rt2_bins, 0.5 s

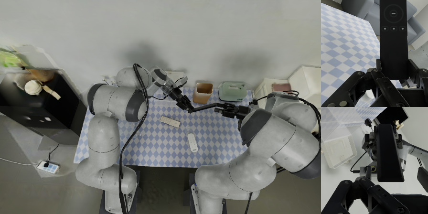R 399 -268 270, 29 94 -17, -75 33 57, 75. L 410 -142 201, -60 -74 -32, -74 36 57, 46. Camera -93 23 1136, 48 2 -88, 5 -100 1

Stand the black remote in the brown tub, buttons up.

0 132 136 126 128 128 129 36 127 128 128 128 129 128 238
